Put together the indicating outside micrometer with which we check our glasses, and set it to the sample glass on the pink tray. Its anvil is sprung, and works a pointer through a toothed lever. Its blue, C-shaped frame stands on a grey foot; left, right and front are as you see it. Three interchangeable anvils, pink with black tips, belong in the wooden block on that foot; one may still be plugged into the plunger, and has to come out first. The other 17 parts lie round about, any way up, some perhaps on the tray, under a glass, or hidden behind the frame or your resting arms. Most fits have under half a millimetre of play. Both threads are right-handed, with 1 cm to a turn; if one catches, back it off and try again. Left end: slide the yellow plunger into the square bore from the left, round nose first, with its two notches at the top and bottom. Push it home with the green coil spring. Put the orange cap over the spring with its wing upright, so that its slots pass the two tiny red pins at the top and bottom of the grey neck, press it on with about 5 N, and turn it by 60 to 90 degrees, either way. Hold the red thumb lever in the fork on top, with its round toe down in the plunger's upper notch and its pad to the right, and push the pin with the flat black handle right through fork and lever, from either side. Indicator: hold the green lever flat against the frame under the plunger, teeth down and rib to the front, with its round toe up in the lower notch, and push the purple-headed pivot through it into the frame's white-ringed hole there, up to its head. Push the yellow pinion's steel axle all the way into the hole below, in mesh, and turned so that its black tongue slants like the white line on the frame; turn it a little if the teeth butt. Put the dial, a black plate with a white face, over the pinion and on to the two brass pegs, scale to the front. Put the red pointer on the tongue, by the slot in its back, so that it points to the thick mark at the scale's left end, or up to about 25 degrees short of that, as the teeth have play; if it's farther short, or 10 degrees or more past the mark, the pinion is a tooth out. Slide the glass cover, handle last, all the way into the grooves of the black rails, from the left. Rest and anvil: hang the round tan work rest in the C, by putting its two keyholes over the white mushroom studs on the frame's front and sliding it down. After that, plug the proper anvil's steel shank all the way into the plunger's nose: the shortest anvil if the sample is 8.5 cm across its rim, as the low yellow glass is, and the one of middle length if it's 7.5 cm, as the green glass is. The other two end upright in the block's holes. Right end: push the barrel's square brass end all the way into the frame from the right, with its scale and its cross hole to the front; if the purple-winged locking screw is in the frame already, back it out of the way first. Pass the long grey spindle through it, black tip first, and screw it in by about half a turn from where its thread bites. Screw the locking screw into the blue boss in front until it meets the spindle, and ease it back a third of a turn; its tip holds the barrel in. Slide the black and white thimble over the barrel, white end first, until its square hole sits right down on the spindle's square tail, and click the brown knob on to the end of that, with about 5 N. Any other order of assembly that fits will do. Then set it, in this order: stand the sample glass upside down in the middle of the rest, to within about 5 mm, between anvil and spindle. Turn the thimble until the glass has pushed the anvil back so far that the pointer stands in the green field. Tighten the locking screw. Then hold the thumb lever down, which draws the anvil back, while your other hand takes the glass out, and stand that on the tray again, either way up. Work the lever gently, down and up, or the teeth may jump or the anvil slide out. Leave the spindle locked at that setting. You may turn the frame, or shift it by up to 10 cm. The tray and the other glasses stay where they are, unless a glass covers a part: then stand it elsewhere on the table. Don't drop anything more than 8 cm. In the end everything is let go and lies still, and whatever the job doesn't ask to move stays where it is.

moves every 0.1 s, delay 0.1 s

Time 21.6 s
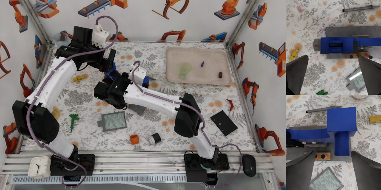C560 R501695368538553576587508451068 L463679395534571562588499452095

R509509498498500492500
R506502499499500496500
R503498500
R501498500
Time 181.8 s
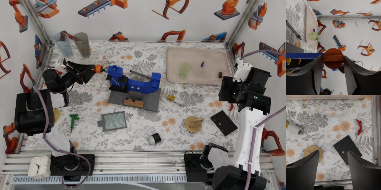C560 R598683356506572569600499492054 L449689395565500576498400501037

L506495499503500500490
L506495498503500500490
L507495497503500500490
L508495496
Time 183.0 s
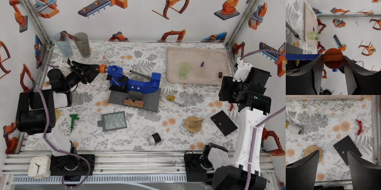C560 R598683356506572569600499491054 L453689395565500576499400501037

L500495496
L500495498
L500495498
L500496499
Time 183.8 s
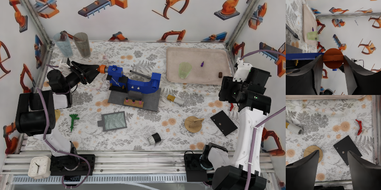C560 R598683356506572569600499491054 L453687394565498576499400498037

L500500501
L500500501500499499490
L502499501
L503499500
L504500500
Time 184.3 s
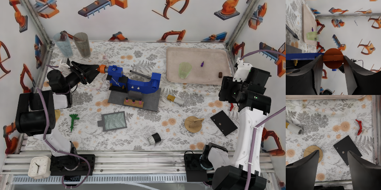C560 R598683356506572569600499491054 L453687394565498576498400498037

L505500499501499500490
L507500499
L509500498
L511499497501502500490
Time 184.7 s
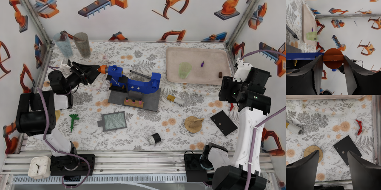C560 R598683356506572569600499491054 L455688393565497576498400499037

L510499495
L509500495501503500490
L511500494501504500490
L513500493501506500490
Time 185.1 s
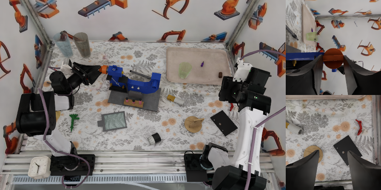C560 R598683356506572569600499491054 L455688393564497577498400498037

L515500492500507500490
L516500491500508501490
L516500491500508501490
L514500491500507500490
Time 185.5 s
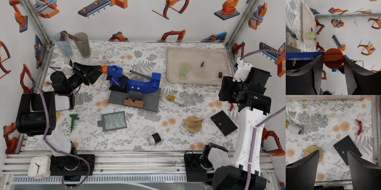C560 R598683356506572569600499491054 L456688393564497577498400498037

L514500491500507500490
L513500491500507500490
L513500491500507500490
L513500491500507501490
L512500491500507501490
L512500492500507500490
L512500492500507500490
L511501492500507500490
L511501492500507500490
L512500492500507500490
L512501492500507500490
L511500492500506500490
L511500492500506500490
L511501492500507500490
L511500492500507500490
L511504492492506501490
L511508492484506503490
L511513491476507504490
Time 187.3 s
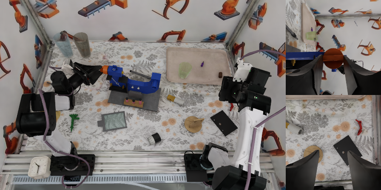C560 R598683356506572569600499491054 L457688393564499577498400500037

L512517490471508504490
L511519488469508503490
L511520486467507503490
L511519485466507503490
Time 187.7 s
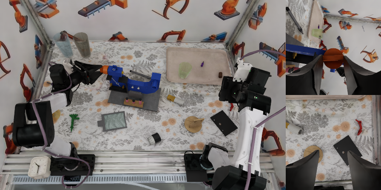C560 R598683356506572569600499491054 L457688393563517576502402520037

L511517483466507503490
L511516483466506503490
L511514482466506503490
L511513481466505503490
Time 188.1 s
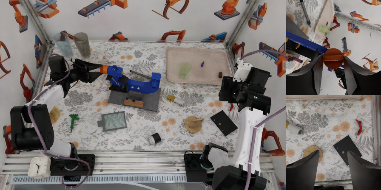C560 R598683356506572569600499491054 L457688393562536569506410542037

L511512481467505502490
L510511481466506501490
L510509481466507500490
L510508481466507500490
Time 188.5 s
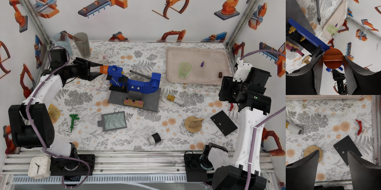C560 R598683356506572569600499491054 L457688393558556559510423563037

L510507480467506500490
L510506480467505499490
L510505480466505499490
L510504484471504499490
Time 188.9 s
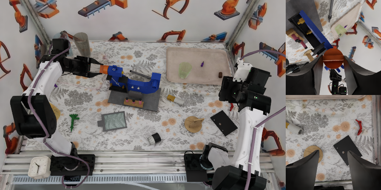C560 R598683356506572569600499491054 L457688393556571544513440579037

L509502487476504498490
L509502490481503497490
L508500492483503497490
L508500495485503497490
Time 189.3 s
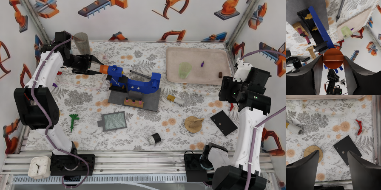C560 R598683356506572569600499491054 L457688393553579532515454588037

L507499498486502497490
L507499498489502496490
L508499498491502495490
L508499498494502495490
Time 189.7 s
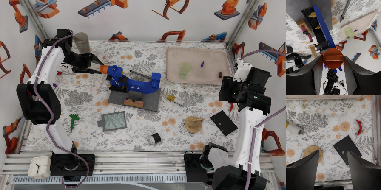C560 R598683356506572569600499491054 L457688393552582525517462591037

L508499498494502495490
L507499498494502495490
L508499498494502495490
L507499498495502495490
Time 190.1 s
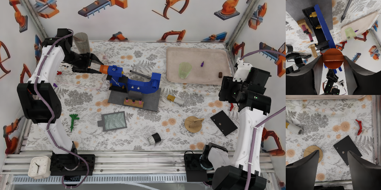C560 R598683356506572569600499491054 L457689393552582523517464592037

L507499498497501495490
L507499498498501495490
L507499498498501495490
L507499498498501495490
L507499498498501495490
L507499498498501495490
L507499498498501495490
L504500499499501497490
L502501501499500499490
L502501501
L502500500499500499514
L502500499499500499511
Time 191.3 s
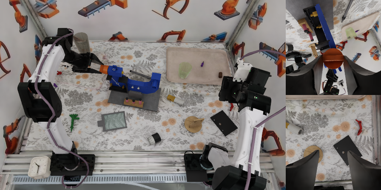C560 R598683356506572569600499491054 L457689393552583522517465592038

L502500499499500499510
L491504502499498502500
L479508506499495506500
L476510507499494507500
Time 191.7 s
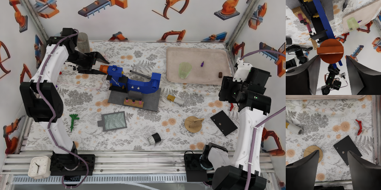C560 R598683356506572569600499491054 L464686391559578519520463591048

L478511505499494507500
L481512504499495507500
L487511502498497507500
L492510500499498505500
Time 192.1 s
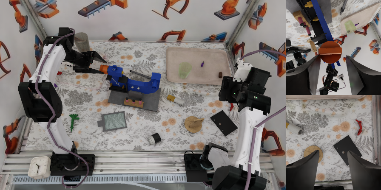C560 R598683356506572569600499491054 L460686393557580522517463591048

L495508500499499504500
L498505499
L500504498
L501503498
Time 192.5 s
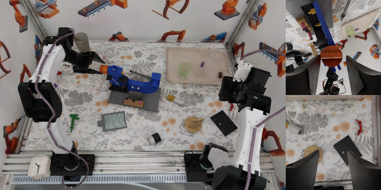C560 R598683356506572569600499491054 L458688393553582522517464592048

L502502498
L502500499
hold
hold
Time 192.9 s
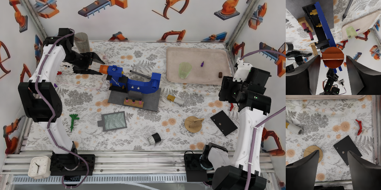C560 R598683356506572569600499491054 L458688393552582521518465592048

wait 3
R508502504503505498514 L500497497499501499500
R515503509506509496514 L499495495
R520513509507513494509 L495489491497502499500
R520525505506514494500 L492483487497502499500
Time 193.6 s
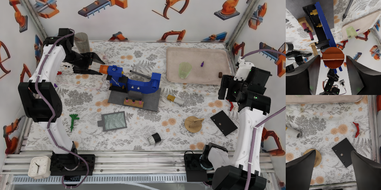C560 R600683358511569571599497488067 L458689392552583521518465592048

R521531502505515494500 L483477490503505503523
R521529503506515493500 L477475495510507507523
R521526505507515493500 L474483499516511512514
R521525506507515493500 L474491501518513517500
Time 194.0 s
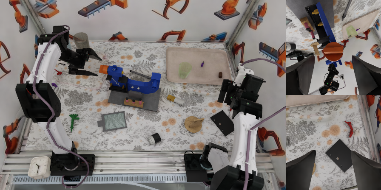C560 R606693358524567570596493474067 L453685392551583523520462590071

R521524506508515493500 L473500507520514520500
R521524506508516492500 L472504513522514522500
R521524506509516492500 L470510522523514523500
R522523506509516492500 L468515526523514524500
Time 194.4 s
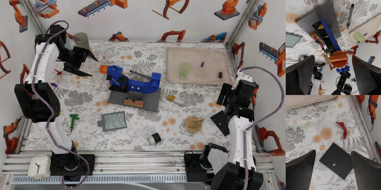C560 R612703360539561569591488460067 L446690394540587529539456581071

R523523506509516492500 L467517532524514524500
R522523506509515492500 L467520535523514524500
R516516505507512494500 L473513529519510519500
R516514505508512494500 L473514532518510519500
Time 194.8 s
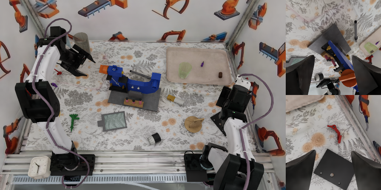C560 R616711361550556566585485449067 L441695400530588538555452568071

R517515506509513494500 L471518535518510521500
R513515502507510495500 L474515530515508518500
R511524497503510496500 L473518530514508518500
R510528496502510496500 L471517530514507519500
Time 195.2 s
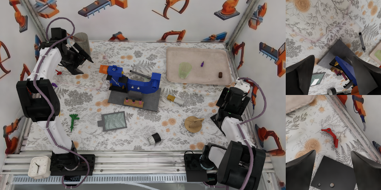C560 R620716362558551563579485440067 L436701406521586547568453556071

R509533494500510497500 L472516529514507519500
R505528492498507498500 L468519531514507522500
R503514493500504498500 L465521534515508524500
R501504496501502498500 L470514529512506520500
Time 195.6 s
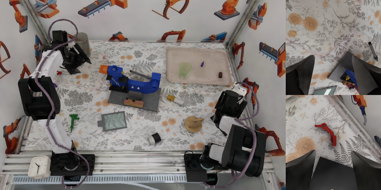C560 R623726361563552558574482436067 L431707411513584553578458547071

R500506494 L467515529512506522500
R499508492 L464514531513506525500
R499509491 L460517531514507527500
R499509491498502499500 L460517529513506527500
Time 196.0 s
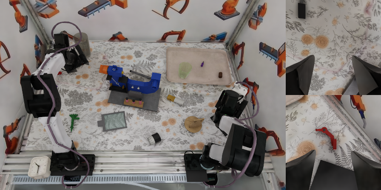C560 R623725362563550559574483435067 L424714417503581559587469538071

R498510491497502499500 L465510526512504524500
R498508492 L469505523510503521500
R499504495 L474502519509502517500
R501501497 L477504515507502515500
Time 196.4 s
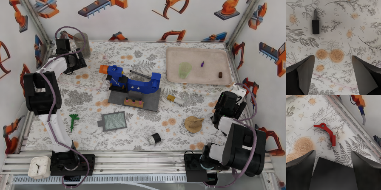C560 R623727361564551557573481435067 L418721420493577564594483531071

R500501499 L479506512505501513500
L480505511505500512500
L481503511505500511500
L482502510505500510500
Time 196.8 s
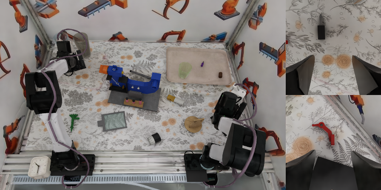C560 R623727360565551557573480434067 L415725421488575565596491528071

L482502510505500510500
L483502510504499509500
L485500509504499508500
L486498509504499507500
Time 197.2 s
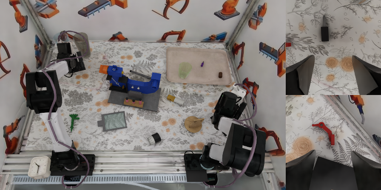C560 R623727360565551557573480434067 L413727422486574566596494527071

L487495509504499506500
L488495508504499505500
L489495508504498505500
L489496508504498505500
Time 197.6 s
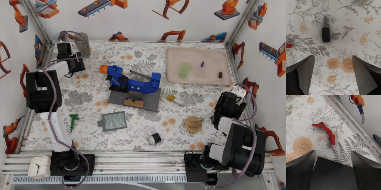C560 R623727360565551557573480434067 L412727422485573566596496527071

L491496507503499504500
L493498505502499503500
L496498503
L499498502
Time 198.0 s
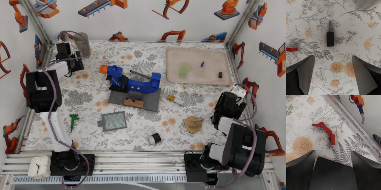C560 R623727360565551557573480434067 L410727423482572568596498528071

L500498501
L501498501
hold
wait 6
R503497507504499499460
